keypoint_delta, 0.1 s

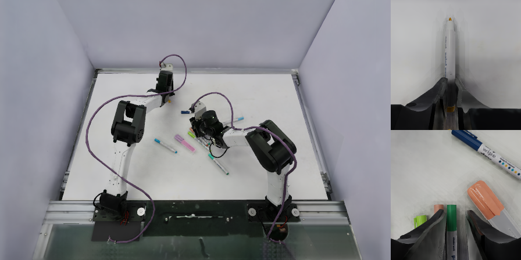R 10 927 555, -52 53 67, 79 0 61, 21. L -140 933 788, -2 55 84, 100 0 3, 11. Camera 954, 1 87 50, 100 -1 0

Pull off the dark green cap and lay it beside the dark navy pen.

R504520498505510494497510490 L500500500489500500511500500
